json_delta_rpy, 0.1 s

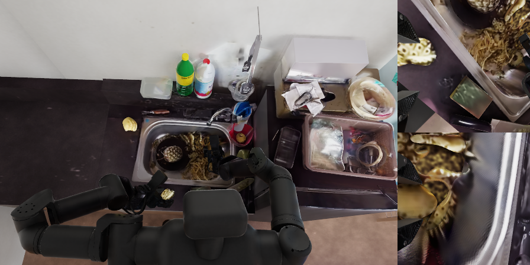R 500 -44 -78, 59 7 -80, 15 -99 2, 51. L 194 176 96, 16 -39 -91, -70 -69 18, 69. Camera 34 34 1329, 37 0 -93, 3 -100 1

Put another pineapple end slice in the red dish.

{"right": {"position": {"x": 0.1, "y": 7.5, "z": 19.4}, "rotation": {"roll": -0.7, "pitch": -1.4, "yaw": 1.5}, "grip": 0.46}, "left": {"grip": 0.68}}
